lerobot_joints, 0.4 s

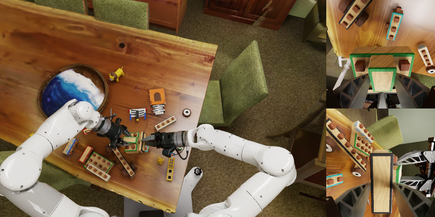R joints 16 -36 -47 -110 -16 -29 -15, 362 45 210, 6 94 -34, 17 33 93, 31. L joints -47 -49 68 -96 104 3 61, 372 116 223, -17 -56 -81, 98 -11 -13, 31. Camera 55 -39 1285, 41 -1 -91, -4 -100 -1
{"right_j1.pos": 15.6, "right_j2.pos": -35.7, "right_j3.pos": -46.6, "right_j4.pos": -110.1, "right_j5.pos": -15.6, "right_j6.pos": -29.2, "right_j7.pos": -15.4, "right_grip.pos": 38, "left_j1.pos": -47.2, "left_j2.pos": -48.9, "left_j3.pos": 68.2, "left_j4.pos": -95.6, "left_j5.pos": 103.7, "left_j6.pos": 3.0, "left_j7.pos": 60.8, "left_grip.pos": 38}

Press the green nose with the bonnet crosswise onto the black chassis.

{"right_j1.pos": 15.6, "right_j2.pos": -35.8, "right_j3.pos": -46.5, "right_j4.pos": -110.4, "right_j5.pos": -15.4, "right_j6.pos": -28.8, "right_j7.pos": -15.3, "right_grip.pos": 23, "left_j1.pos": -47.2, "left_j2.pos": -48.9, "left_j3.pos": 68.1, "left_j4.pos": -95.7, "left_j5.pos": 103.5, "left_j6.pos": 3.1, "left_j7.pos": 60.9, "left_grip.pos": 23}
